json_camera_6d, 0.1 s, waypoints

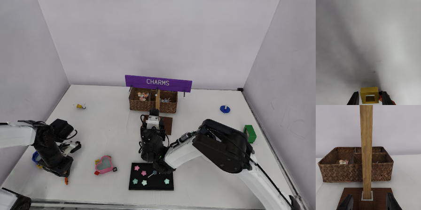R -9 64 788, 13 -66 74, 99 10 -8, 40. L -368 263 695, -3 75 66, 93 26 -26, 28. Camera 691, 2 -74 -67
{"right": {"position": [-0.009, 0.064, 0.788], "rotation": [0.020, -0.748, -0.664, 0.991, 0.101, -0.084], "gripper": 0.040}, "left": {"position": [-0.368, 0.263, 0.695], "rotation": [0.366, -0.605, 0.707, 0.930, 0.260, -0.258], "gripper": 0.028}}

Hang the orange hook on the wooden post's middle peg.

{"right": {"position": [-0.009, 0.064, 0.788], "rotation": [0.018, -0.749, -0.662, 0.992, 0.098, -0.084], "gripper": 0.040}, "left": {"position": [-0.366, 0.264, 0.696], "rotation": [0.381, -0.606, 0.698, 0.924, 0.269, -0.270], "gripper": 0.027}}
